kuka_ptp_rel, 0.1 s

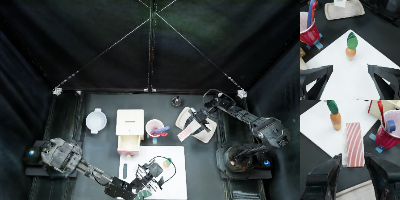R joints -62 -4 43 59 75 -131, 121 -198 149, -52 65 -55, 77 64 3, 36. L joints -25 21 -1 -133 -63 89, -82 -33 157, 48 -49 -72, -70 -71 2, 63. Camera -218 20 1235, 43 -2 -90, 1 -100 2

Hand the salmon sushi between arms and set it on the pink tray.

R: PTP_REL {A1 -2.22, A2 1.81, A3 -0.25, A4 -0.27, A5 -0.08, A6 -1.52}
R: GRIP(22.4)
L: PTP_REL {A1 0.41, A2 0.74, A3 -0.07, A4 0.34, A5 0.66, A6 0.04}
L: GRIP(63.2)
